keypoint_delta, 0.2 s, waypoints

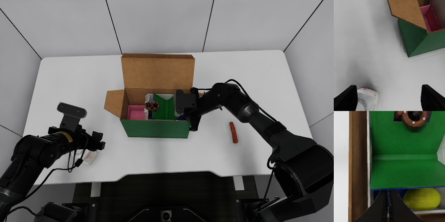R 54 711 319, -48 87 11, 5 -10 99, 0. L -236 652 228, 15 86 48, 95 0 -30, 65. Camera 880, 0 91 42, 100 0 0

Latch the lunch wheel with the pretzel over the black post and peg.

R502503498505502500505502500 L466525483515494495512495512
